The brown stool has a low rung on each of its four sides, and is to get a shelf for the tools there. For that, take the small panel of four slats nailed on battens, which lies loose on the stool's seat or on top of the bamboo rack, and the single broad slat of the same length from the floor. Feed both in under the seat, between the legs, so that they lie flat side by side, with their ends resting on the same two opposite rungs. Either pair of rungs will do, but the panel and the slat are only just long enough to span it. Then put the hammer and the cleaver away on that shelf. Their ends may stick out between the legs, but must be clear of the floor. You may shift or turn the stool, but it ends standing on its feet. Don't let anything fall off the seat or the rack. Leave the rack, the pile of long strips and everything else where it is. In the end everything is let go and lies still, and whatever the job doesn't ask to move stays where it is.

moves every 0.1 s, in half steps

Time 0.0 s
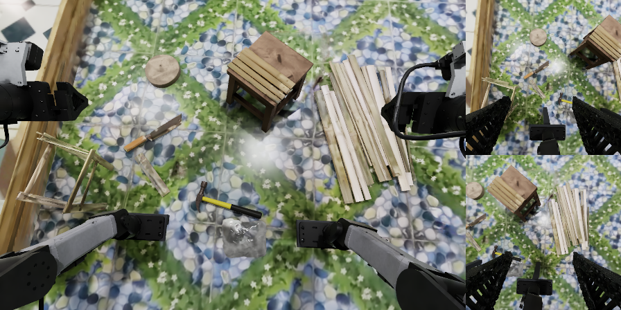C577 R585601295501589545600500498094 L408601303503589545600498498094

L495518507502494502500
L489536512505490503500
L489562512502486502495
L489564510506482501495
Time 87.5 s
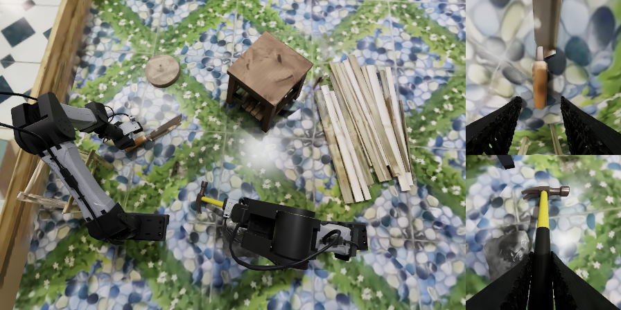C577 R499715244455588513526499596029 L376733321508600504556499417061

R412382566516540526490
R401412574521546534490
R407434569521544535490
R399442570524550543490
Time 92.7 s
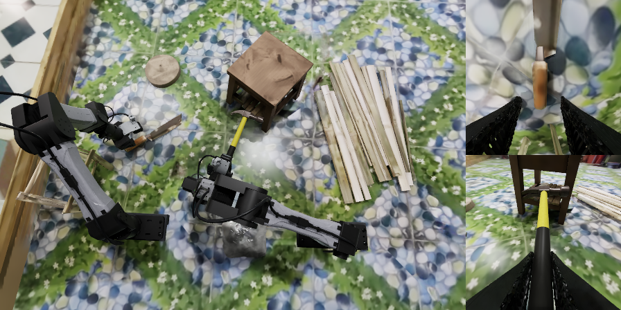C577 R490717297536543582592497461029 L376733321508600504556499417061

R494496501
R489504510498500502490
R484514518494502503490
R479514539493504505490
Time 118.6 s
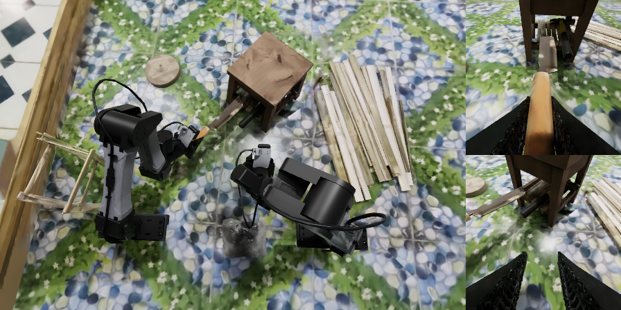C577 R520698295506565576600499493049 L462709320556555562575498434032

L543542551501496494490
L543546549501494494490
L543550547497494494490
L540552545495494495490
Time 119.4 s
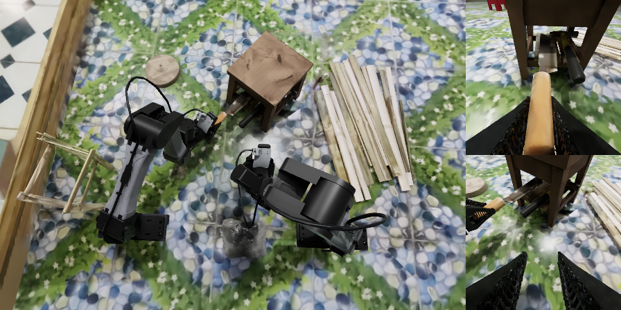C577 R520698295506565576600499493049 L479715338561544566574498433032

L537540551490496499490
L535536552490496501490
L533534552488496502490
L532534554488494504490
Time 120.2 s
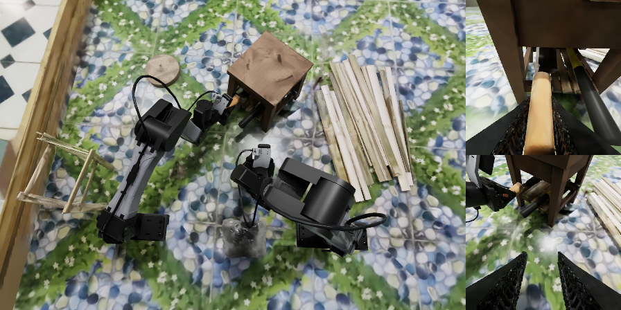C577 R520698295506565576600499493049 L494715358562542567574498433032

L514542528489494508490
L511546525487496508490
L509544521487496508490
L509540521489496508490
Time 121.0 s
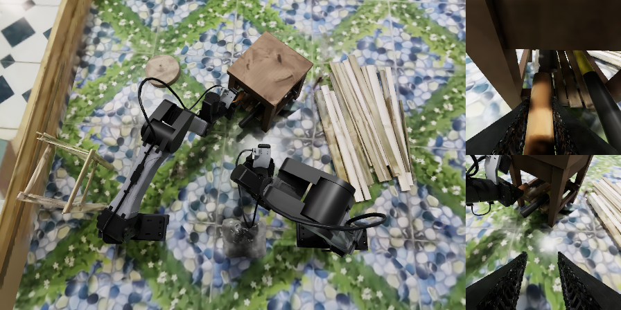C577 R520698295506565576600499493049 L499719365560546565574498433032

L506534513491496507490
L502530512491496505490
L502524512493496505490
L502520514493496505490
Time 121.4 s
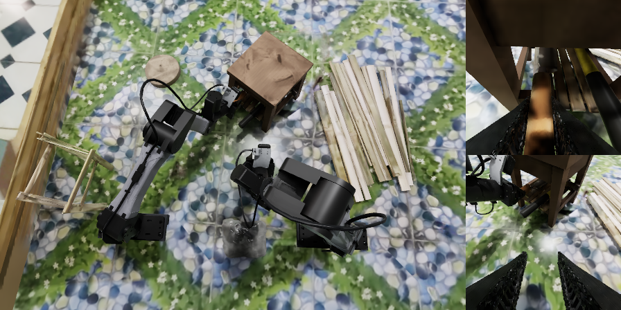C577 R520698295506565576600499493049 L501720366560548564574497433032

L500520512493496505490
L499518508495496505490
L496520503495496505490
L494520503495496505490
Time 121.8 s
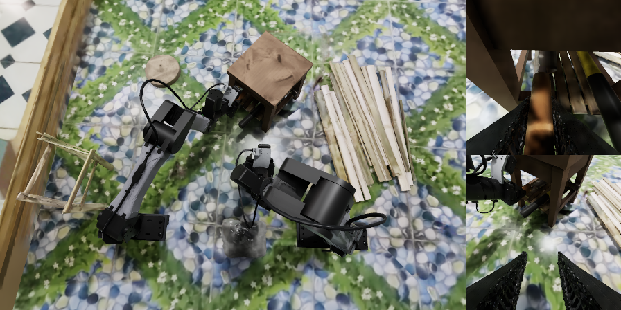C577 R520698295506565576600499493049 L501721367559549564574497433032

L494518503495496505490
L495518505496498503490
L494518503
L494518501
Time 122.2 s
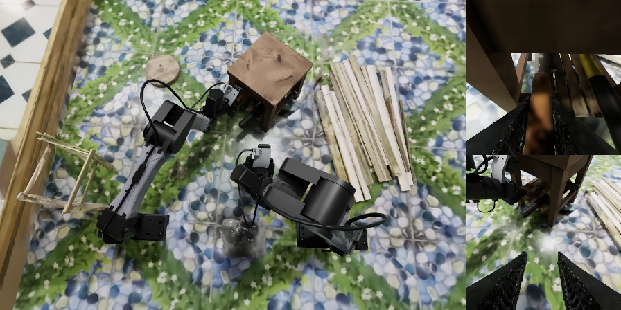C577 R520698295506565576600499493049 L502721368559549564574498433032

L494518497494498503490
L491518495494498503490
L493518495494498503490
L493518493
L493516493
L493516493
L493516493
L497506496498500502514
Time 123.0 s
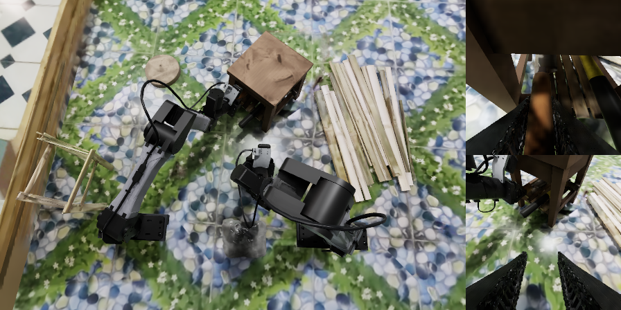C577 R520698295506565576600499493049 L502721368559549564574497433032

L502498498500500500513
L502498498500500500515
hold
hold
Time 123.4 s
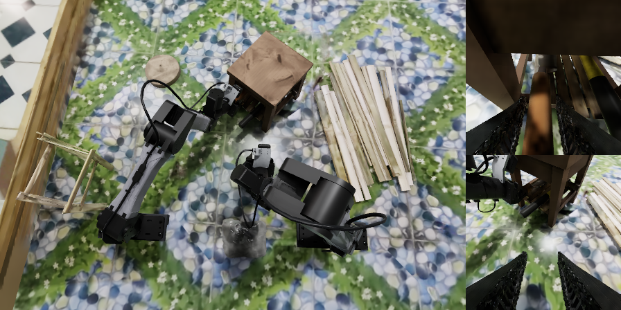C577 R520698295506565576600499493049 L502721368559549564575497433047

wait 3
L497480494504502497500
L493460491509502495500
L478448473509504495500
L469424468513504494500
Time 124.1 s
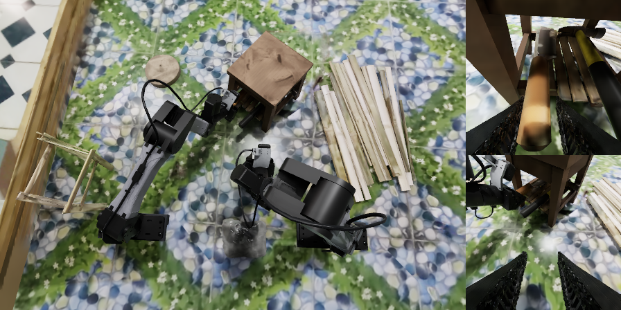C577 R520698295506565576600499493049 L498725361557553562575496434047

L465398466515504492500
L470374476522506487500
L486378498524506487500
L483390494524508487500
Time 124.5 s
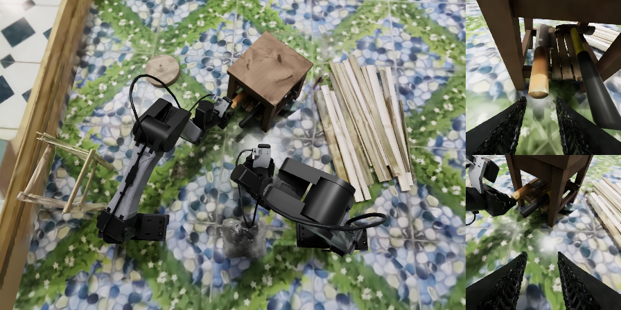C577 R520698295506565576600499493049 L491720353557554562576496435047

L477406479521508489500
L464416456517510492500
L460418457517510494500
L465420464519510493500
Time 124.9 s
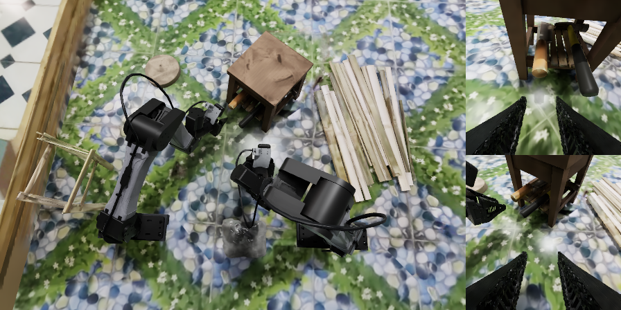C577 R520698295506565576600499493049 L482717343556555562576495436047

L472422476519508491500
L481428482519508491500
L495432497519510491500
L500436500519510493500
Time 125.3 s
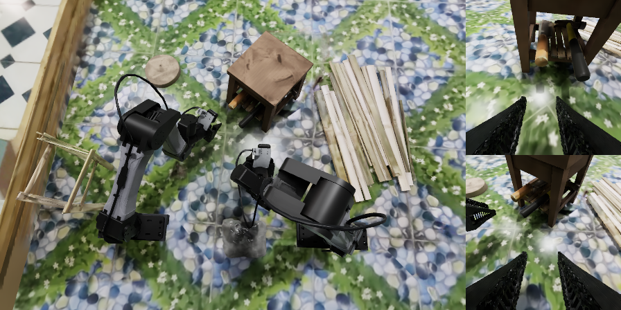C577 R520698295506565576600499493049 L477716337556555562577495436047

L500436502519510493500
L497442496515508494500
L498444498515508494500
L498444502515508494500
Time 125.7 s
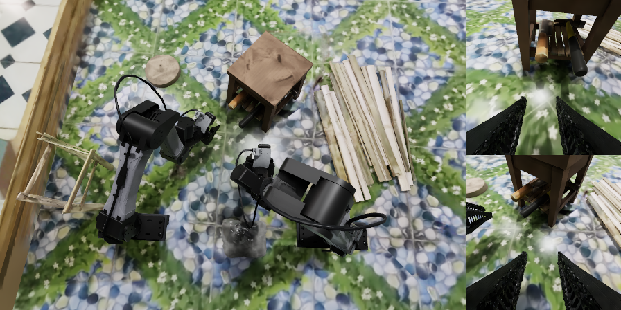C577 R520698295506565576600499493049 L475716334556555562577495436047

L501442504515508494500
L501444504515508494500
L501446504515510494500
L505446507515510494500
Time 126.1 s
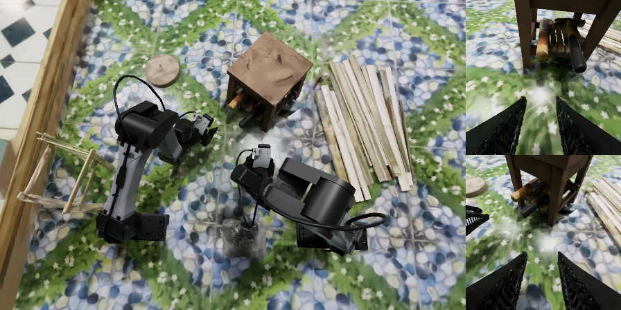C577 R520698295506565576600499493049 L473716333555555563577495437047

L508446511515510494500
L512446513515510494500
L512446511515510494500
L512446511516508496500
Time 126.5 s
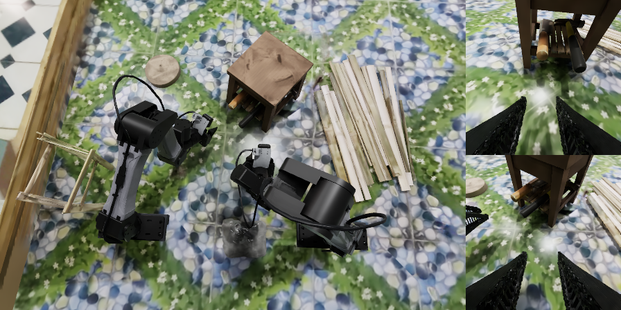C577 R520698295506565576600499493049 L473715333556554563577495436047

L512448511514508496500
L512454515514508496500
L508468511510506497500
L502490502
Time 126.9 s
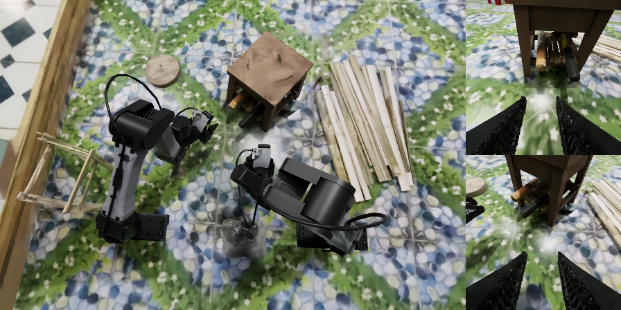C577 R520698295506565576600499493049 L474709335559549564575497433047

hold
L499504496
L500504498
L500504498
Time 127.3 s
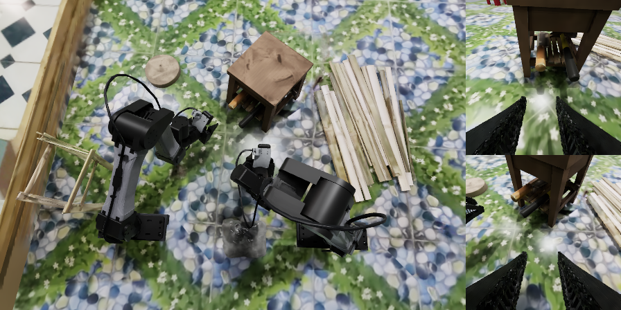C577 R520698295506565576600499493049 L474709335559549564574498433047

L500504498
L500504498
hold
hold
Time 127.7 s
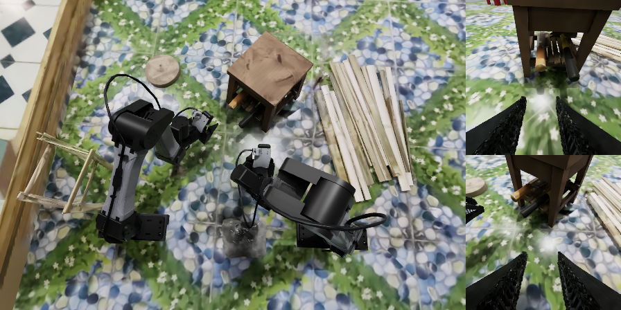C577 R520698295506565576600499493049 L474709335559549564574498433047

hold
hold
hold
hold
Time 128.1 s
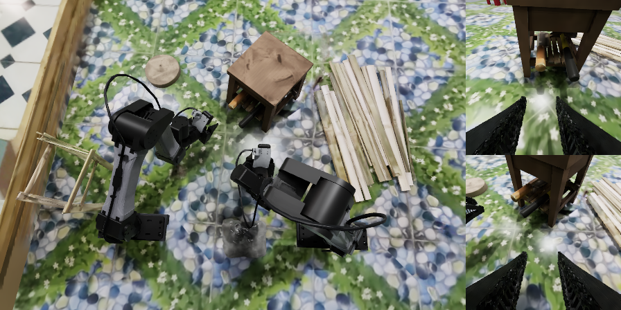C577 R520698295506565576600499493049 L474709335559549564574498433047

hold
hold
hold
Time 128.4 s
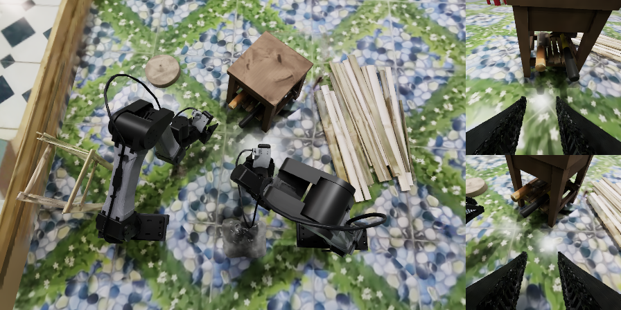C577 R520698295506565576600499493049 L474709335559549564574498433047

hold
hold
hold
hold
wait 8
done
